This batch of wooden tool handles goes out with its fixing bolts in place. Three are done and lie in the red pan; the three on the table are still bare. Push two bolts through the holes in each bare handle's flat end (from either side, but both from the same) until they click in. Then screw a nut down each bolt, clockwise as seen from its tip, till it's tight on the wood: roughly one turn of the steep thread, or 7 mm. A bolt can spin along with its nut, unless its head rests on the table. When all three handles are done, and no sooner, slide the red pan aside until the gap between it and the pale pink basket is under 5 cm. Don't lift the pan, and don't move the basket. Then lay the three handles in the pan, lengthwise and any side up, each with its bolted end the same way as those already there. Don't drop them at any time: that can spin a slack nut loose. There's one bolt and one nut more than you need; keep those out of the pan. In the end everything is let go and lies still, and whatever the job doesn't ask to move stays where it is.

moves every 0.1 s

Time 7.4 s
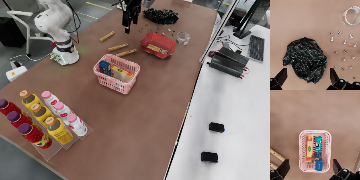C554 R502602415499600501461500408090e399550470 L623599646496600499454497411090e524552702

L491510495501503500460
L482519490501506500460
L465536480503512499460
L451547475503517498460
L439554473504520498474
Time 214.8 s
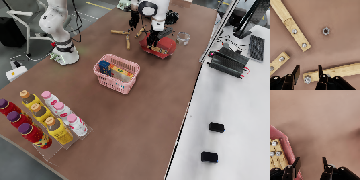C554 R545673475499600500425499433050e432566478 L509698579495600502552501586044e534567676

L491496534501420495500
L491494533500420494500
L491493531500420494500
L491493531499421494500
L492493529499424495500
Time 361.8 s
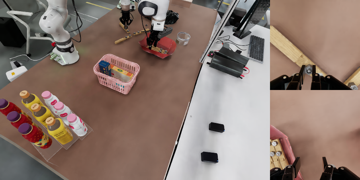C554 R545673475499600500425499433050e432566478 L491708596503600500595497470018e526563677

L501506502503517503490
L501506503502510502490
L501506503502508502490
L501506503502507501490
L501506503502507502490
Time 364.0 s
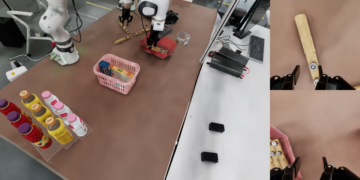C554 R545673475499600500425499433050e432566478 L489702596496600502593503536043e533564680

L508492501500430495500
L509492500499430494500
L509492499499430494500
L509491500499430494500
L509492500499430494500
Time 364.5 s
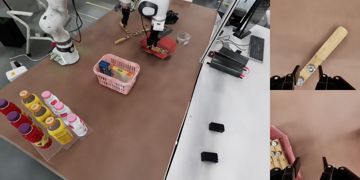C554 R545673475499600500425499433050e432566478 L489702596496600502525499597043e522559680

L509492500499430495500
L509492501499430495500
L508492501499430496500
L507493502499430496500
L507494502499434497500
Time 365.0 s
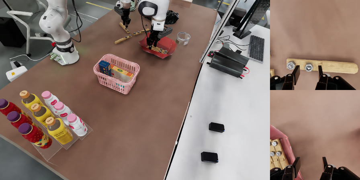C554 R545673475499600500425499433050e432566478 L489702595497600501435497576043e514557679

L506496502499438497500
L506504503499457497500
L505513503499474497500
L504515504499488498500
L503516503499496499500
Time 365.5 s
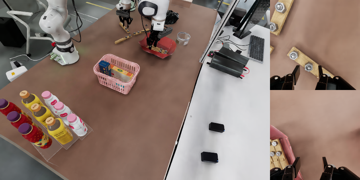C554 R545673475499600500425499433050e432566478 L491704596499600501407499536043e511557678

L502513501
L501509500
L501506499
L500504499499503499500
L500503499499503499500
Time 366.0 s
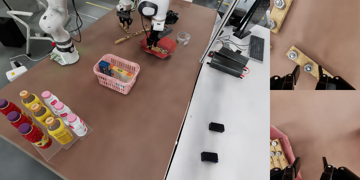C554 R545673475499600500425499433050e432566478 L491706597499600501406499534043e511558677

L500503499499503499500
L501503499499503499500
L501503499499503499500
L501503499499503499500
L501503499499503499500
L501503499499503499500
L501503499499504499500
L500503499
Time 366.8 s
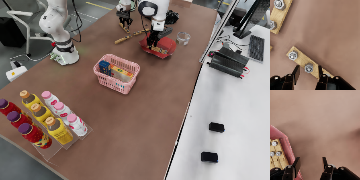C554 R545673475499600500425499433050e432566478 L491707596500600500407500535043e512558676

L500502500
hold
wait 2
L500503500500501500500
L500504501500500501500
L500504501
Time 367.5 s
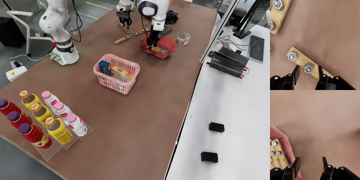C554 R545673475499600500425499433050e432566478 L491707596500600500407500536043e512558676

L500503501
L501502501
hold
hold
hold
L501500500500500500460
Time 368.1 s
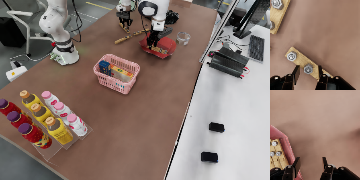C554 R545673475499600500425499433050e432566478 L491708596500600500407500536043e512559676

L501500500500500500460
L501500500500500500460
L501500500500500500475
L501500501500500500481
L501500501500500500481
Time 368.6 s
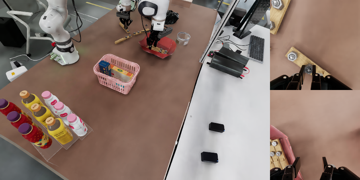C554 R545673475499600500425499433050e432566478 L491708596500600500407500536019e512559676

L501500501500500500481
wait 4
L500502503
L500504506501500499490
L499506509
L498509512502500498490
L498509512502520499490
L498509512503540499490
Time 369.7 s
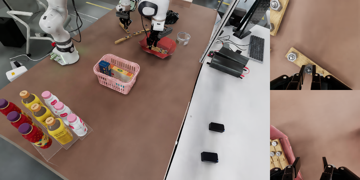C554 R545673475499600500425499433050e432566478 L491708596502600499410502544019e513559676

L498510513504557500490
L498510512504564501490
L498510512505567502490
L498510512506568502490
L498510513506569501490
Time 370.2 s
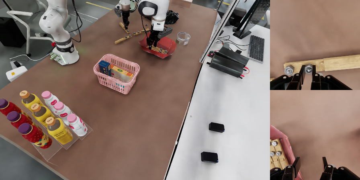C554 R545673475499600500425499433050e432566478 L491708596502600497470503595019e517559676

L498510513506569501490
L498510513506569501490
L498510513507569501490
L498510513507569500490
L498510513507569500490
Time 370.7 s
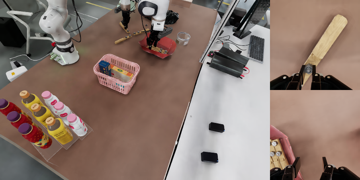C554 R545673475499600500425499433050e432566478 L491708596502600497555502583019e524562677

L498510512507549500490
L498509512507529501490
L498509512506514501490
L499509512506508500490
L499509512506505500490
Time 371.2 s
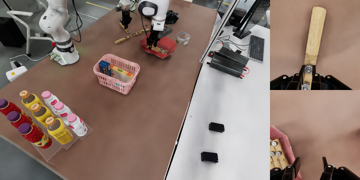C554 R545673475499600500425499433050e432566478 L491708596502600497578501563019e528563677

L499509512506504500490
L499509512506504500490
L498509512506504500490
L499509512506504500490
L499509512506504500490
L499509512506503500490
L499509512506503500490
L499509512506503500490
L499509510506519500490
L499509508506535500490
L499509508507547500490
L499509508507552501490
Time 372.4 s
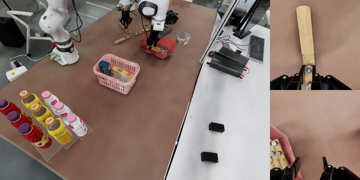C554 R545673475499600500425499433050e432566478 L491708596503600497594498535019e530564677

L499508508506538501490
L499508508506523502490
L499508508505511501490
L499508508505506501490
L499508508505505501490
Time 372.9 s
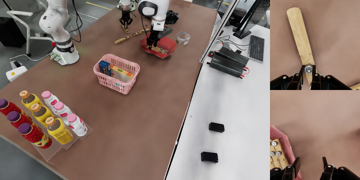C554 R545673475499600500425499433050e432566478 L491708596502600498599498513019e533566677

L499508508505504501490
L499508508505504501490
L499508508505504501490
L499508508505504501490
L499508508505503501490
L499508508505503501490
L499508508505503501490
L499508508505503501490
L499508508505519501490
L499509508505535501490
L498509508506547501490
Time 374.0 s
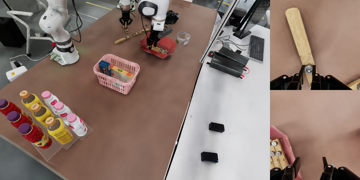C554 R545673475499600500425499433050e432566478 L491708596503600497600497493019e534567677

L498509508506551501490
L498509508506538502490e534526498
L496509509506523502490e529523497
L494509510506511503490
L492509510506507503490
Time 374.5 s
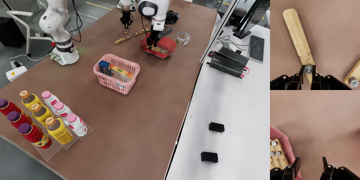C554 R545673475499600500425499433050e432566478 L492708596503600497592496460019e540570678

L492509510506505502490
L492509510506505501490
L492509510505505501490
L492509510505504501490
L492509510505504502490
L492509510505504502490
L492509510505504502490
L492509510505504502490
L492509510505504502490
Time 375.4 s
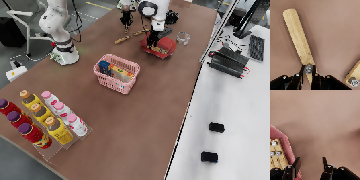C554 R545673475499600500425499433050e432566479 L492708596503600497591496459019e542571678

R503501506497509501535 L496503506504502502525
R506502513495518502535 L499498501503500503525
R511504524489534504533 L499498501503500503525e523518504
R517505532484546505520 L499498501503500503516e526521504
R524506537479554504508 L499484500503501503500
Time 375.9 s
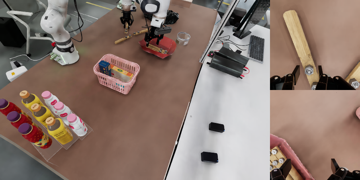C554 R545673482494599492407491465084e435569483 L492708597501600498591498460043e544572680

R529508539476557502500 L499471499503500502500
R532509536475555499500 L514457509502485501500
R532509531475553497500 L528449522502470500500e510482556
R531509525476546495500 L546453540503451500500e503473574
R529509521478540494500 L558462557504439499500
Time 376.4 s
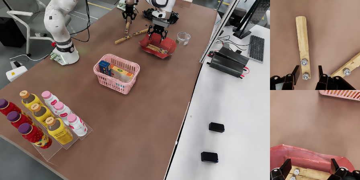C554 R551676497481594472407491536084e448588497 L500693599498600496600502492044e550571695

R524516512484526495500 L564470566504433500500
R519523506489515497500 L566475570505430499500
R513522501494506498500 L564480569506429498500
R508516498497503499500e508525502 L561482566506429498500
R505506499 L559488563506429499500e467490568
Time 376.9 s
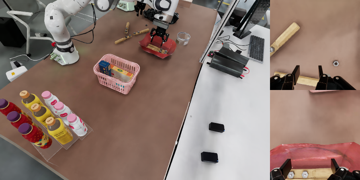C554 R555684499478591465414499552084e455605501 L526683620499600496567504574044e545565729

R504499500 L557492561506429500500e468495561
R503496503 L555494559504429502500
R502497503 L552492557503429503500
R501498503 L551490556502429504500
R501499503 L550489555501429504500
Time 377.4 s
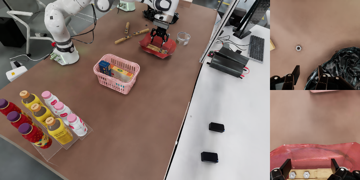C554 R556684498478591465415500552084e455606501 L551682642502600499480502598044e533563749

R501499503 L549489553501430503500e468505538
R501499503 L547490552500431503500e470505531
R501499503 L542490546500438504500
R501499503 L540489540500444503500
R500499503 L535489533501453503500
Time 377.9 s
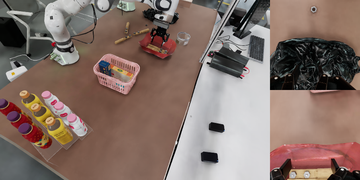C554 R556683498479591465415500552084e455606501 L570680660502600498414503551044e521564759

R500500503 L530491527501459503500
R500501503 L523493520502468504500
R500501503 L518495516502475504500e497495494
R499501503 L511497510503485503500e501495492
R499501503 L506498506503491503500
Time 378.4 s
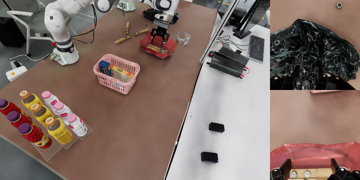C554 R556683499479591464415500552084e456607501 L578678667502600497402502518044e517564761

R499501503 L502498503504496503500
R499501502 L501498503504498503500
R499501502 L501498502504499503500
R499501502 L501497502503499502500
R499501503 L501497501503499502500
R499501503 L501497501503499502500
R499501503 L501497501503499502500
R499501503 L501497501503499502500
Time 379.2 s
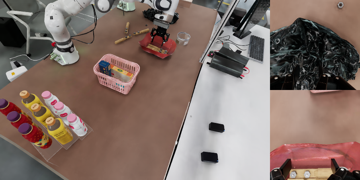C554 R556683499479591465415500552084e456607501 L578679667502600497401502517044e517564761

R499501502 L501497501503499502500
L501498501503499502500
L501498500503500502500
hold
hold
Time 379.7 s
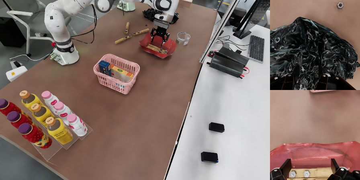C554 R556684499478591465415500552084e456607501 L578678668500600498401500515044e518564761

hold
hold
hold
hold
hold
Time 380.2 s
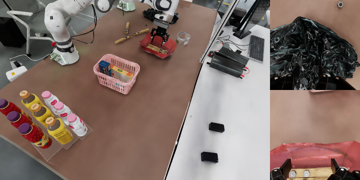C554 R556684499478591465415500552084e456607501 L578678667499600500401499515044e518563759

hold
hold
hold
hold
hold
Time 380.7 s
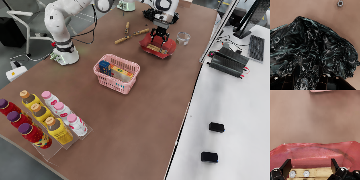C554 R556684499478591465415500552084e456607501 L579678667499600501401499516044e518562758

R499510499
R498521497
R497532495
R496540493500499499500
R494542490
R490540488
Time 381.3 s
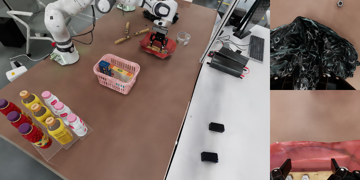C554 R556695497478591465414500552084e456608501 L579678667499600501401499516044e518562758

R487527484
R484514481
R481502478
R478494477
R472492471
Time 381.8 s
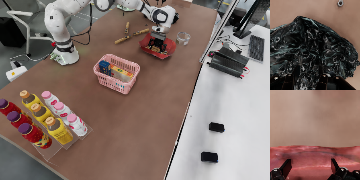C554 R554702491479591465415501553084e455604500 L579678668499600501401499516044e518562758

R467493465
R464495459
R461496456500497502500
R460496455501496502500
R459496455500495502500
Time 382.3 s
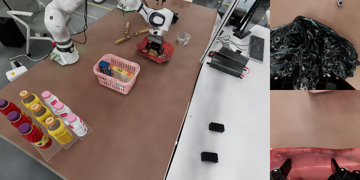C554 R547701478479591466417501555084e451593497 L579678668499600501401499516044e518562758

R459496456500495502500
R459496456500494502500
R460496457500494502500
R460497458500494501500
R461497459500494501500
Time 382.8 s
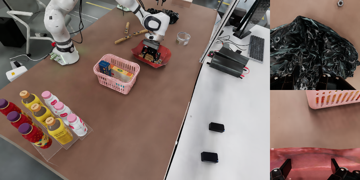C554 R538701462478591466417501556084e447584493 L579678668499600501401499516044e518562759

R461497460501493501500
R462496463501493501500
R464496465501493501500
R466496470500494501500
R468496473500493501500
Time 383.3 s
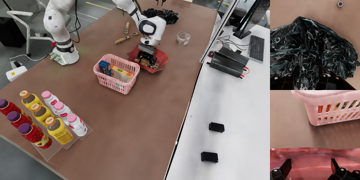C554 R529701448478591466417501556084e443578489 L579678667499600500401499516044e518563759

R471497477500493501500
R473497480501493501500
R475497483501493501500
R477497485501493501500
R480497490500493501500
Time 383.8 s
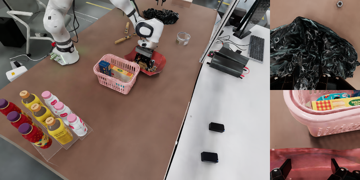C554 R525701441478591466417501556084e441575486 L578678668499600500401499516044e518563759

R483497494500493501500
R486498498500493501500
R487498499500493501500
R487498499500493501500
R487498499500493501500
R487498499500493501500
R487498499500493501500
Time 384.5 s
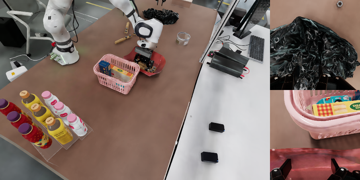C554 R524701440479591465416501555084e441574486 L578678668499600500401499516044e518563759

R487498501501495501500
R487500502501497501500
R489501502
R492503501
R493504501
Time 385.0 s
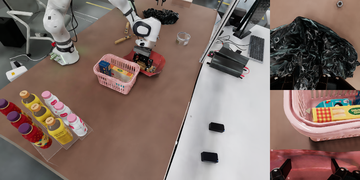C554 R522699440480591464414502552084e438572485 L578678668499600500401499516044e518563759

R494505501
R494505500
R494505500
R494505500
R494505500
R494505500
R495504500
R496503500
R497502500
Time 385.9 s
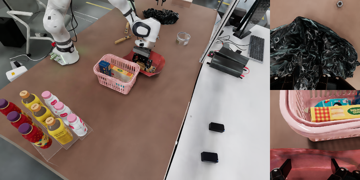C554 R521700441479591464414501551084e438572485 L578678668499600500401499516044e518563759

hold
hold
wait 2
R503497505500500500471
R506493510500500500471
R506478510500500500472
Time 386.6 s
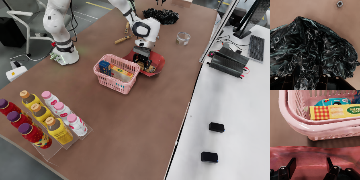C554 R521700442480591465414501551061e437571485 L578678668499600500401499516044e518563759

R505464507500500501489
R504439505
R504420504
R504409511
R502405517501500500500
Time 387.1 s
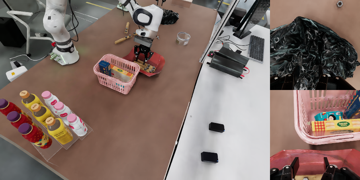C554 R521678443479591465414500551055e429564484 L578678668499600500401499516044e518563759

R497434544503498500500
R493465567504496500500
R490494586505494500500
R486513596506494500500
R482520599507496500500
